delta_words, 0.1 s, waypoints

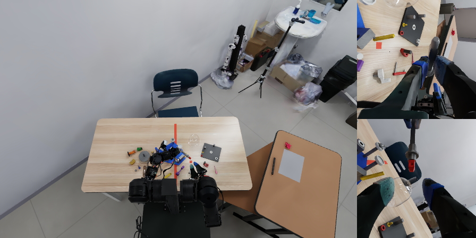R 85 1198 394, -45 -13 88, 48 -87 12, 32. L 3 1160 470, 75 48 45, 49 -87 10, 8. Camera 1359, -1 85 53, 100 1 0

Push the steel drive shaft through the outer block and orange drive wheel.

R left 10 up 8 away 24 tipleft 1 close 8 L left 1 down 1 near 1 tipaway 0 close 8
